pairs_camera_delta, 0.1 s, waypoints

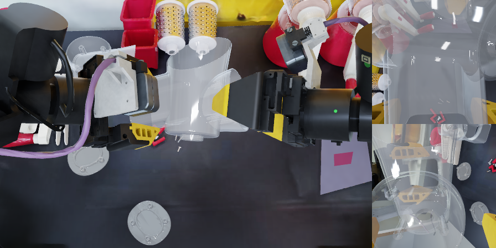R 64 -17 495, -88 -6 48, 46 14 87, 93. L -50 -25 541, 80 2 60, 10 98 -17, 59. Camera 726, 0 -37 -93

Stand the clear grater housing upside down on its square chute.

R: position x=-6 y=-9 z=-7 rotation rx=+2.1 ry=-1.0 rz=+1.4 | L: position x=+0 y=+0 z=+1 rotation rx=+0.1 ry=+0.2 rz=+0.0 grip=-16
